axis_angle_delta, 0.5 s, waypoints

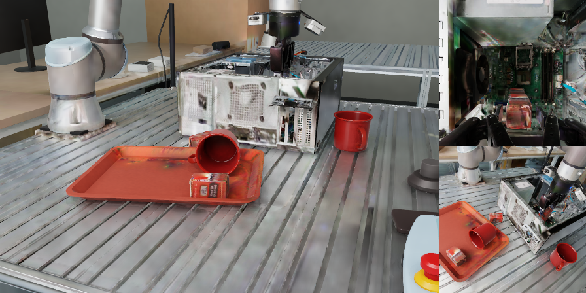R 532 159 144, 0 0 -100, 0 100 0, 59. Camera 796 -886 352, -36 87 -34, 92 38 0

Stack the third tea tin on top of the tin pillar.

position: -0.5 -7.3 7.6; rotation: 0.06 -0.05 1.00 3.4; gripper: 5.8
